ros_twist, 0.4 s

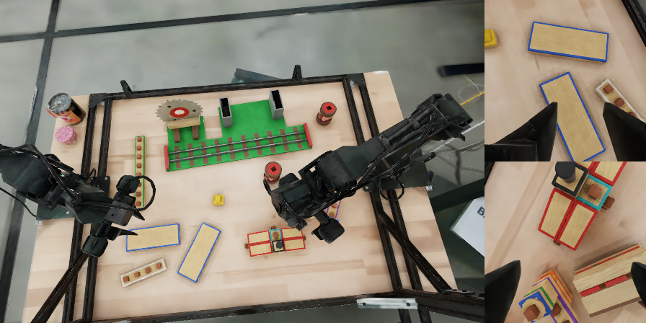R -148 -168 160, -22 8 -97, 85 51 -15, 79. L -134 246 189, -27 -45 -85, -92 39 8, 33. Camera -261 -15 890, 36 -2 -93, -9 -100 -2

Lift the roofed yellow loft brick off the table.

right_twist: {linear: {x: -0.084, y: 0.159, z: -0.035}, angular: {x: -0.27, y: -0.38, z: -0.90}}
right_gripper: {position: 0.080}
left_twist: {linear: {x: 0.000, y: 0.002, z: 0.001}, angular: {x: -0.01, y: -0.01, z: -0.01}}
left_gripper: {position: 0.034}
